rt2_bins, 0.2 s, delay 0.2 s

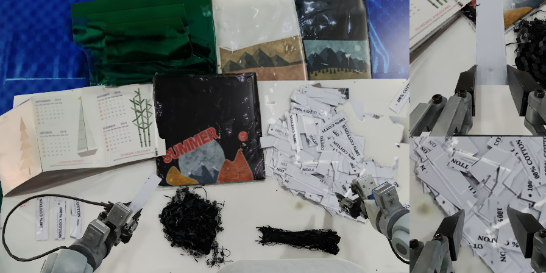R 296 -288 83, 44 24 -87, 45 -89 -1, 47. L 256 245 92, 54 -36 -76, -56 -83 -1, 30. Camera 102 71 1408, 25 0 -97, -1 -100 0

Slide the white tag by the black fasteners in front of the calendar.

0 130 105 115 128 127 98 135 117 157 117 127 128 173 190
